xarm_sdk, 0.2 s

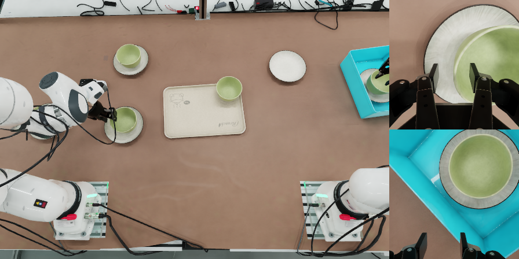R 459 -731 184, 12 11 -99, -59 -79 -16, 45. L 341 424 69, 0 -19 -98, 0 -98 19, 45. Camera -39 22 1038, 32 2 -95, 0 -100 -2
right.set_servo_cartesian([459.2, -731.2, 183.6, -170.6, -1.6, -36.7])
right.set_gripper_position(438)
left.set_servo_cartesian([341.4, 424.5, 69.2, 168.8, -0.1, -0.2])
left.set_gripper_position(432)

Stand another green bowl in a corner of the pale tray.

right.set_servo_cartesian([469.0, -769.4, 178.4, -169.0, -0.3, -38.1])
right.set_gripper_position(433)
left.set_servo_cartesian([342.0, 423.0, 67.3, 168.8, -0.1, -0.3])
left.set_gripper_position(436)
